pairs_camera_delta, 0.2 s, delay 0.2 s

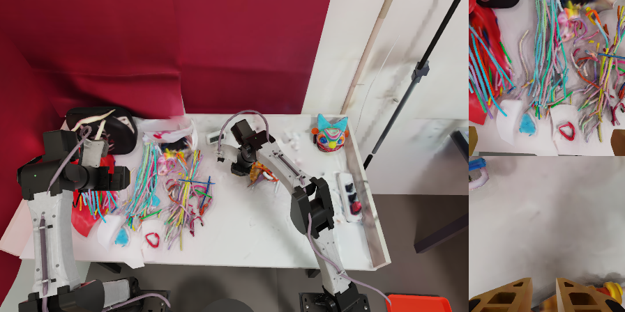R 10 44 1045, -30 36 88, 28 -85 44, 16. L -357 61 782, 4 9 100, 100 -2 -4, 94. Camera 981, -2 -56 -83

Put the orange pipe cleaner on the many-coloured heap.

R: position x=+51 y=-14 z=+8 rotation rx=-2.6 ry=-1.1 rz=+4.6 grip=+1 | L: position x=+0 y=+0 z=+0
